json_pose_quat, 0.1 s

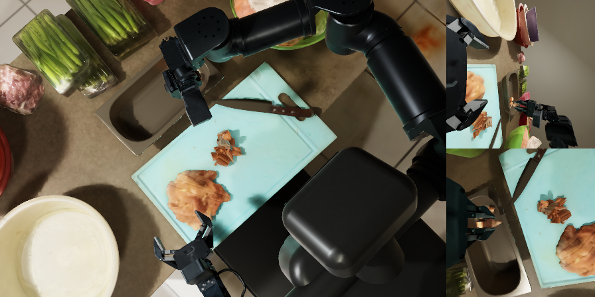R 495 -23 102, 6 0 -100, 33 94 2, 22. L 260 222 139, 96 -16 -24, -17 -99 -1, 107. Camera 206 108 1012, 11 -11 -99, -68 -73 0
{"right": {"position": [0.495, -0.023, 0.102], "rotation": [0.029, 0.166, 0.986, 0.007], "gripper": 0.022}, "left": {"position": [0.260, 0.222, 0.139], "rotation": [0.048, 0.785, -0.072, 0.614], "gripper": 0.107}}

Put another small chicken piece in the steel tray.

{"right": {"position": [0.516, -0.018, 0.089], "rotation": [0.033, 0.137, 0.990, 0.006], "gripper": 0.018}}
